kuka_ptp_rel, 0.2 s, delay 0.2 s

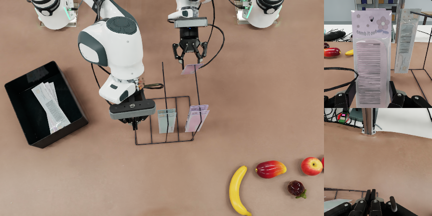R joints 29 31 13 -82 -31 130 45, 648 -69 282, 44 0 -90, 17 -98 9, 6. L joints -4 22 -66 -143 105 100 -147, 378 137 188, 93 6 -37, 6 -100 0, 61. Camera 864 28 1052, -34 -1 -94, 0 100 -1

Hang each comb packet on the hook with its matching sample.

R: GRIP(0.0)
L: PTP_REL {A1 -0.08, A2 0.03, A3 0.12, A4 0.03, A5 0.01, A6 0.03, A7 0.00}
L: GRIP(50.8)
